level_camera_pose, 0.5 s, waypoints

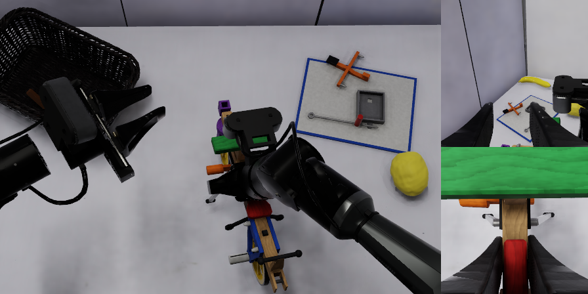R 41 779 287, -18 94 30, 97 11 22, 18. L -93 614 331, 84 5 54, 54 11 -84, 29. Camera 931, 0 92 40, 100 0 0
R510695322482594530597511522018 L477653333584505554554511416029

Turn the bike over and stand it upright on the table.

R509696329487588546597503522000 L477653333584505554554511416028
